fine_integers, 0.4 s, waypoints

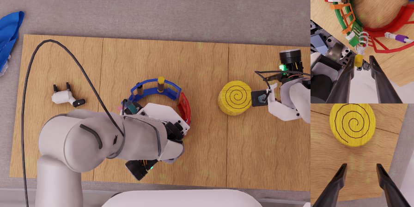R 333 -223 117, 23 35 -91, 95 11 29, 41. L 214 10 162, 0 -1 -100, 66 -75 0, 23. Camera 141 26 1058, 18 0 -98, -3 -100 0
33347,-22279,11740,-19558,-23014,-6615,4121,21408,962,16157,29376,10983,-38,2269

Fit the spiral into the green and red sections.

33339,-22276,11735,-19554,-23027,-6600,4220,21542,913,17241,26799,16243,-13,2354
